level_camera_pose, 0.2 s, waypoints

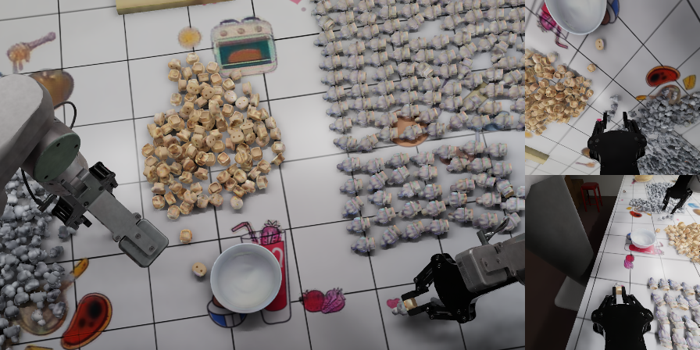R 199 854 120, -75 61 -26, -32 0 95, 13. L -226 846 247, 1 100 0, -63 1 -77, 39. Camera 894, 0 95 33, 100 0 0
R550714280425561474468500595013 L443712312501600500437501423039

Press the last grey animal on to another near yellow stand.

R550714280425561474467500594000 L444713311501600500436501423039
